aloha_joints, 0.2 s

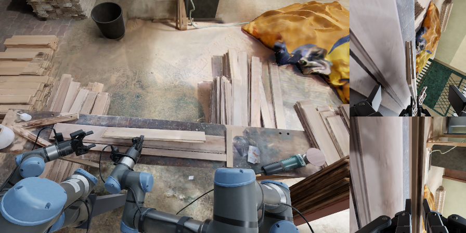R joints -3 -133 -81 -70 33 7, 389 177 94, 83 -17 -53, 55 4 84, 16. L joints -27 -74 -151 -88 37 25, 365 433 115, 53 -73 -43, 55 -8 83, 87. Camera 154 -26 1013, 38 3 -92, 7 -100 0
[-0.473, -1.288, -2.635, -1.540, 0.639, 0.436, 1.00, -0.046, -2.314, -1.416, -1.219, 0.581, 0.122, 0.18]

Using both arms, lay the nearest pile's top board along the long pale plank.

[-0.453, -1.315, -2.678, -1.548, 0.602, 0.415, 1.00, -0.046, -2.314, -1.416, -1.219, 0.581, 0.122, 0.00]
